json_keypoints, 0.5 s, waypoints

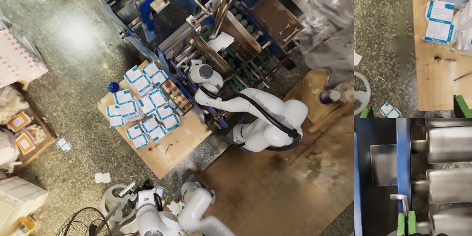R 575 -273 268, 29 -1 -96, -2 -100 0, 5. L 342 387 475, 46 1 -89, -3 -100 -3, 88. Camera 380 50 1466, 5 -6 -100, -74 -68 0
{"right": {"points": [540.2, -271.8, 382.6, 575.6, -260.3, 267.8, 575.0, -285.7, 267.9]}, "left": {"points": [287.2, 385.5, 581.6, 340.8, 333.5, 473.3, 343.8, 441.0, 476.7]}}

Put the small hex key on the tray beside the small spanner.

{"right": {"points": [539.4, -271.6, 396.9, 574.8, -262.6, 282.2, 574.3, -282.6, 282.2]}}
